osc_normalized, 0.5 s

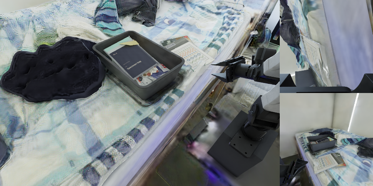R 261 -162 76, 86 -20 -47, -44 16 -88, 44. Camera 63 497 612, 47 -45 -76, -69 -73 0

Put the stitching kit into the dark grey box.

[-0.018, 0.004, -0.115, -0.023, -0.068, -0.001, -0.20]
